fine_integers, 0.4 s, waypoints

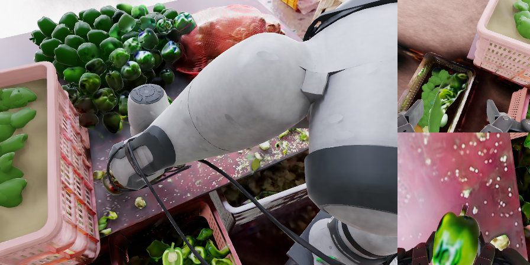R 516 -152 410, 7 9 -99, -81 58 0, 58. L 347 447 754, 48 1 -88, -1 -100 -2, 89. Camera 155 -11 1138, 41 -40 -82, -69 -73 1
51591,-15221,40954,-13851,26985,764,5840,34710,44694,75441,-30248,158,-7801,8920

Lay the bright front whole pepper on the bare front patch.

50440,-15285,39397,-13987,26764,989,1967,34711,44694,75442,-30248,159,-7802,8920
